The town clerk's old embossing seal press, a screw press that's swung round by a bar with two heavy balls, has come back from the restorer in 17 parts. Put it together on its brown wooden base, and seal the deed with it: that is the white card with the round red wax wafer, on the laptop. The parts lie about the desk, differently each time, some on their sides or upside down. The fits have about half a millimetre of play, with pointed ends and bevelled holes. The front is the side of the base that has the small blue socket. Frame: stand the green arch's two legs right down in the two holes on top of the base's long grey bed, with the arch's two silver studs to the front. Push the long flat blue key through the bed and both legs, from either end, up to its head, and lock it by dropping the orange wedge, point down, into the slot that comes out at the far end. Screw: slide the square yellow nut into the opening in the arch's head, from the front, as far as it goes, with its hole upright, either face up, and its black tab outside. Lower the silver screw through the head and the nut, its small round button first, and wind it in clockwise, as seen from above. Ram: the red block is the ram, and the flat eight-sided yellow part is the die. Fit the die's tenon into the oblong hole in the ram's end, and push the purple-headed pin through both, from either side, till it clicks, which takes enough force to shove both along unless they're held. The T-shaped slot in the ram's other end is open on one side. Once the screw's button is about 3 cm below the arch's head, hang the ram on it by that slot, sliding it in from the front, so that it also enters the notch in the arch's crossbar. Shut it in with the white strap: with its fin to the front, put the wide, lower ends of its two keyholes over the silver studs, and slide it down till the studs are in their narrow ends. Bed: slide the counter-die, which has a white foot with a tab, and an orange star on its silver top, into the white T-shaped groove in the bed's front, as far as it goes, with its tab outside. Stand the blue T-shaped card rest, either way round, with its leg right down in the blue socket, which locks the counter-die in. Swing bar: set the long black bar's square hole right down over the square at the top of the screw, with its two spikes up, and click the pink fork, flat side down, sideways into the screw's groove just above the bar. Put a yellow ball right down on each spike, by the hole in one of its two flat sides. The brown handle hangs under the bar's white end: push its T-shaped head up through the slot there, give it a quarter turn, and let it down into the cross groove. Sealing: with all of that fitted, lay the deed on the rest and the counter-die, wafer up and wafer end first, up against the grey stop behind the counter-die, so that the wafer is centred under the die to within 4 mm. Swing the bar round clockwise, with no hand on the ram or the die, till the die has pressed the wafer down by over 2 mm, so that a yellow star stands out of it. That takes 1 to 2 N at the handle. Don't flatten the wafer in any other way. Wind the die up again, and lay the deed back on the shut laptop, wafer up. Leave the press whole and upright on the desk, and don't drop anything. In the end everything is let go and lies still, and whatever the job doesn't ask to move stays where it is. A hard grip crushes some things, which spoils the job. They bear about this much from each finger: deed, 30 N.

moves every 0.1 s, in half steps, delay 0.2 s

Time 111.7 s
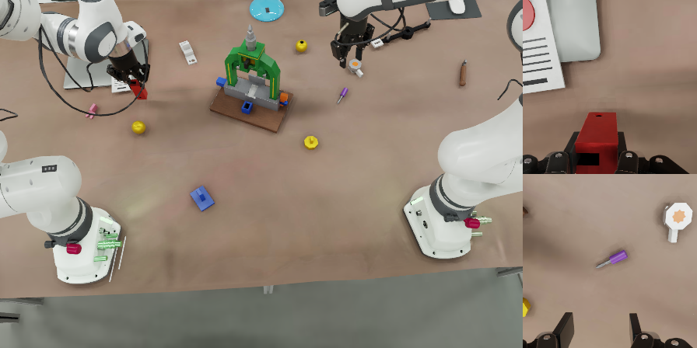C565 R562719445514598483586497551055e614601367 L387744444500600500600500501035e362602358

L599448453500484500490
L603454449498482499490
L609464447498482499490
L610470445499482502490
